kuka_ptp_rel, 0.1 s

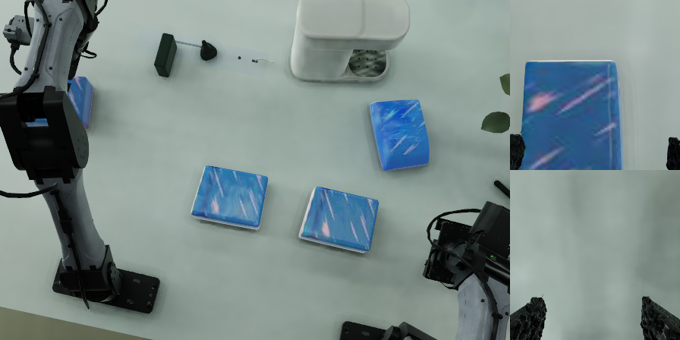R joints -16 68 36 -45 -5 76, 208 -324 59, 24 3 -97, -97 4 -24, 63. L joints 14 131 114 -81 -35 -82, 375 479 105, -26 53 -81, 97 13 -22, 93. Camera 57 -2 1072, 21 5 -98, 22 -98 0

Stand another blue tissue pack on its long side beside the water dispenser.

R: PTP_REL {A1 0.35, A2 0.04, A3 0.10, A4 -0.02, A5 0.33, A6 0.29}
R: GRIP(62.4)
L: PTP_REL {A1 0.03, A2 0.01, A3 0.07, A4 0.06, A5 0.25, A6 0.12}
L: GRIP(94.0)
